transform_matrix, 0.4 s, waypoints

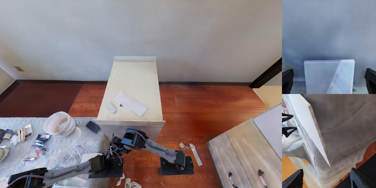R 66 266 30, -45 73 -51, 5 -55 -83, 57. L -124 646 1, -4 -13 -99, 99 -16 -2, 88. Camera -78 30 1046, 63 -4 -78, -3 -100 2
right matrix: 0.893 0.048 -0.447 0.066 0.396 -0.553 0.733 0.266 -0.212 -0.832 -0.513 0.030; gripper: 0.057
left matrix: 0.157 0.987 -0.037 -0.124 0.978 -0.161 -0.131 0.646 -0.136 -0.016 -0.991 0.001; gripper: 0.088

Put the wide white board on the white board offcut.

right matrix: 0.893 0.048 -0.447 0.066 0.396 -0.553 0.733 0.266 -0.212 -0.832 -0.513 0.031; gripper: 0.059
left matrix: 0.163 0.986 -0.041 -0.130 0.979 -0.166 -0.116 0.615 -0.121 -0.021 -0.992 0.002; gripper: 0.089
